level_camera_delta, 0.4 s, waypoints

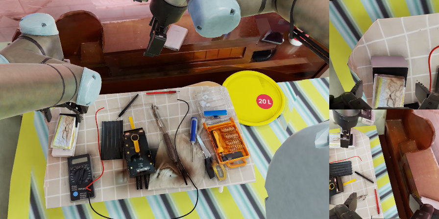R -19 597 461, -31 95 3, 10 0 99, 88. L -274 804 323, -1 93 -36, 100 -1 -4, 86. Camera 840, 2 91 41, 100 -3 0

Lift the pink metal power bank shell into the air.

R500500500500500500499 L518449517501473500501
